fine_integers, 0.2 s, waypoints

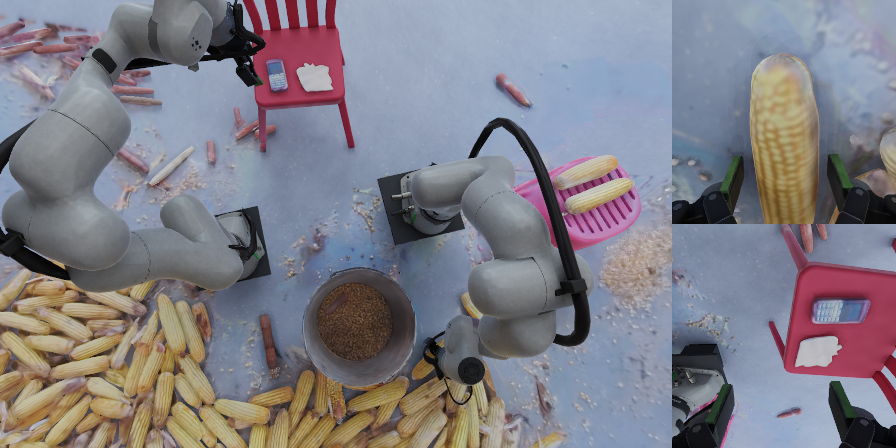R -401 -111 510, 0 26 -97, -100 0 0, 84. L 462 249 16, 0 0 -100, 89 46 0, 77. Camera 220 -47 1388, -20 5 -98, 23 97 0
-40080,-11083,50992,-20845,20754,2701,8439,46192,24906,1598,16303,26782,-18,7721

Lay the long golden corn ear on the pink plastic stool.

-40092,-11086,51005,-20843,20744,2685,8376,46186,24911,1570,16292,26778,-25,3650
